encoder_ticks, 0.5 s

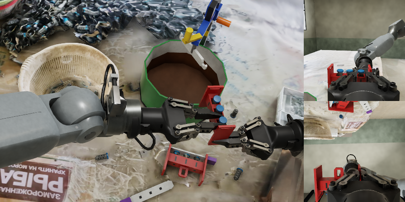R joints 4 17 -69 101 -105 -29 57, 345 -64 202, -4 100 0, -100 -4 0, 5. L joints 147 34 -91 -113 -76 -18 26, 367 -64 246, 4 -100 -9, -100 -4 3, 21. Camera 9 197 851, 55 -17 -82, -9 -99 14
2098,2236,1268,3197,849,1723,2696,5,3720,2437,1017,757,1179,1840,2348,21

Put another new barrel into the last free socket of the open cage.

2098,2236,1268,3197,849,1723,2696,0,3711,2414,1019,756,1176,1843,2371,21
